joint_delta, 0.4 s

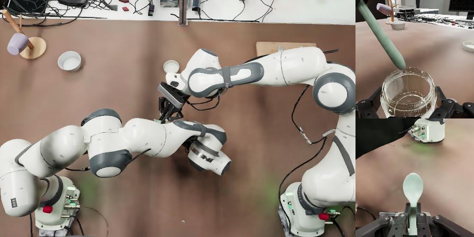R joints 1 44 58 -109 14 139 -96, 284 81 179, -51 50 -70, 72 70 -2, 12. L joints -71 57 -12 -83 58 82 -151, 311 50 46, 64 67 -37, 72 -70 -1, 83. Camera -175 9 1277, 39 1 -92, 2 -100 0

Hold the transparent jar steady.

R502563475503480521442488 L476497531499480513506460
